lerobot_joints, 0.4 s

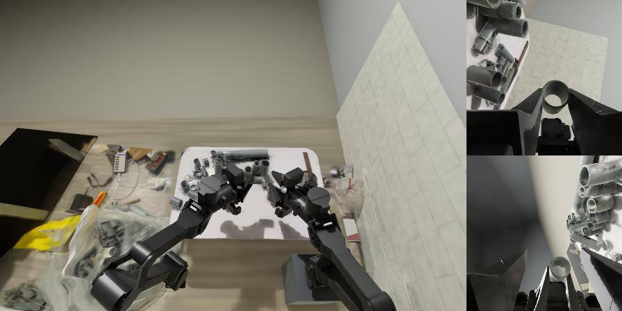R joints 17 43 16 14 -18 99, 267 -91 174, 79 57 -21, -30 7 -95, 54. L joints -35 67 24 28 17 -98, 269 -18 167, 59 -77 -24, 32 -5 95, 22. Camera -114 30 914, 54 1 -84, 0 -100 -2
{"right_j1.pos": 17.2, "right_j2.pos": 42.5, "right_j3.pos": 15.6, "right_j4.pos": 14.0, "right_j5.pos": -18.2, "right_j6.pos": 99.5, "right_grip.pos": 63, "left_j1.pos": -34.8, "left_j2.pos": 67.2, "left_j3.pos": 24.4, "left_j4.pos": 28.1, "left_j5.pos": 17.0, "left_j6.pos": -98.3, "left_grip.pos": 26}

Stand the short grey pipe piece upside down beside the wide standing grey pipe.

{"right_j1.pos": 22.1, "right_j2.pos": 46.8, "right_j3.pos": 15.5, "right_j4.pos": 18.6, "right_j5.pos": -16.4, "right_j6.pos": 99.8, "right_grip.pos": 57, "left_j1.pos": -34.8, "left_j2.pos": 67.2, "left_j3.pos": 24.4, "left_j4.pos": 28.1, "left_j5.pos": 17.0, "left_j6.pos": -98.3, "left_grip.pos": 20}
